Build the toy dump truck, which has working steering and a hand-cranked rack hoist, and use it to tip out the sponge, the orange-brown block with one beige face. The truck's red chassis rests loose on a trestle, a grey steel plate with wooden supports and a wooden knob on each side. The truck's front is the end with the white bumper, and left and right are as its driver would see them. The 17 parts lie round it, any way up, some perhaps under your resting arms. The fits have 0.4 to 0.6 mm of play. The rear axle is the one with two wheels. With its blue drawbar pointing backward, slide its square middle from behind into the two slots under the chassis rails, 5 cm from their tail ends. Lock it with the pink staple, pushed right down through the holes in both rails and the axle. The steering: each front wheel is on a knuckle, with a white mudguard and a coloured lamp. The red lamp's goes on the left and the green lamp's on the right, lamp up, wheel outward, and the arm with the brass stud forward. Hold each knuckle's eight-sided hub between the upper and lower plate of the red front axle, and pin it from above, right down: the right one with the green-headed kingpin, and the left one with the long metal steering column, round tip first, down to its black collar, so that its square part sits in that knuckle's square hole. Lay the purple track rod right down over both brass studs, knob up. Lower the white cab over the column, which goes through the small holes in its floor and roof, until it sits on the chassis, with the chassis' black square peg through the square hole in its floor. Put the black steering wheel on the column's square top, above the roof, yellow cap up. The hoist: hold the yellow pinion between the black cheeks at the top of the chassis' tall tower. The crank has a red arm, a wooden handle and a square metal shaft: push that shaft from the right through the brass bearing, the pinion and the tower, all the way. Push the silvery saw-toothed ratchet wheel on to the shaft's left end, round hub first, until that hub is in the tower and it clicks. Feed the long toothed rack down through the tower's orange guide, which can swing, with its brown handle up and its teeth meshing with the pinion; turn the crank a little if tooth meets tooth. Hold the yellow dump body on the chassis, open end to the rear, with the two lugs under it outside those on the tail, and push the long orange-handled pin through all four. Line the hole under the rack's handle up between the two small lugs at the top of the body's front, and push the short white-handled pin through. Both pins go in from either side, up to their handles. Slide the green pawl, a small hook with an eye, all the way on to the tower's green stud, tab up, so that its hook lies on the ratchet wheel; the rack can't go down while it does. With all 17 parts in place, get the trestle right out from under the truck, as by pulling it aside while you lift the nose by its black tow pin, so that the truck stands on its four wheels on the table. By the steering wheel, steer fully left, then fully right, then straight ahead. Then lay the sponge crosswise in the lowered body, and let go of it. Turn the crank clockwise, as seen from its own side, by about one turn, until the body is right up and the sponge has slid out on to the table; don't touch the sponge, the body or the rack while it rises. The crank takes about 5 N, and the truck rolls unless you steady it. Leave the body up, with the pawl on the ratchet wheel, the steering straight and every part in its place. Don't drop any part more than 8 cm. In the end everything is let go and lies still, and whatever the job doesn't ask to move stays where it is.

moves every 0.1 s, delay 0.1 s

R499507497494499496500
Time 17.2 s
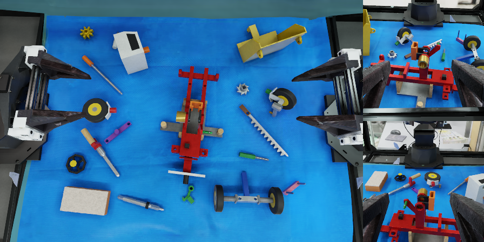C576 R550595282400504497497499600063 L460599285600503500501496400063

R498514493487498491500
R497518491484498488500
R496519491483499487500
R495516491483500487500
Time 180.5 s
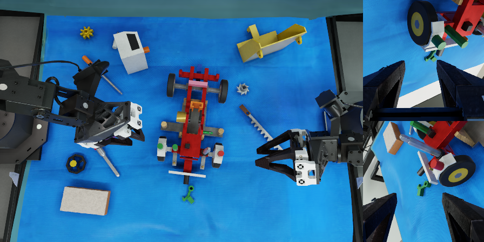C576 R541628264408539499531575558046 L476636273553584488584449520032

R505497499517491501505 L488509504498490518506
R505497499518491501507 L488508504500490518509
R505498499517492501505 L488507504501489518506
R506498498517492501506 L488508504503489518510
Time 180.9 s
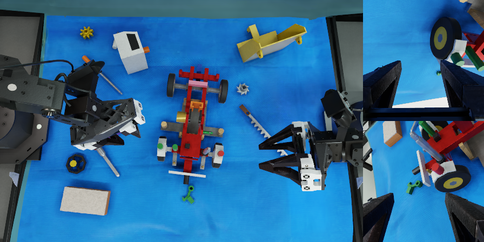C576 R543626263408538497522560577054 L473639274535593492589469533041

R506497498517491502500 L488508503504489518508
R505496498517491502505 L488507501506489517510
R505497498517491502500 L487507501507490517506
R505497499517492502500 L487506501508490517507
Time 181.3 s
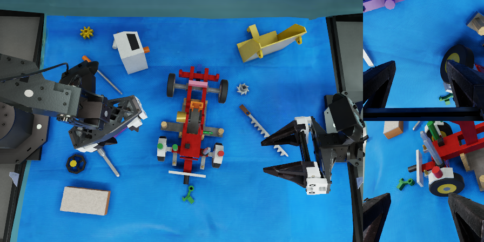C576 R544625262407537495511541591060 L469642277515599501587486547054

R505498498517492502500 L487506501509490517505
R505497498518492502500 L488505501511490516506
R505497498518492502500 L488505501512490515500
R505498498515493501500 L489506501511492512500
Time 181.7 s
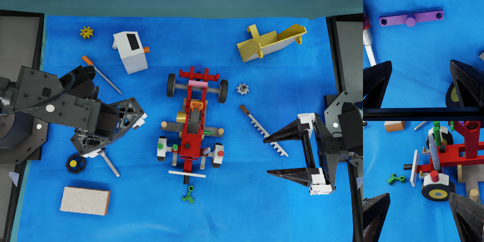C576 R545624262407535493500518598061 L465645278495599512581497559061

R504499499512494501500 L491505501509495509500
R504499499510495501500 L492505501508496508500
R503499499506497501500 L495503499505497506500
R502500499 L496504499503499503500
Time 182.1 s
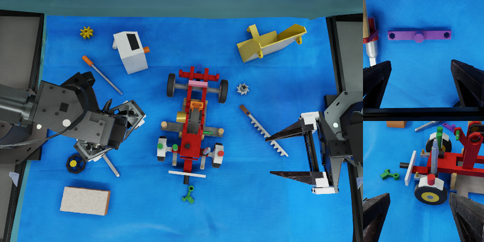C576 R547624261407535492492501600061 L463647279483596521576500565062

R502502499 L497505499
R502502500 L496505500
R502501499 L495504499
R502501499 L495503499
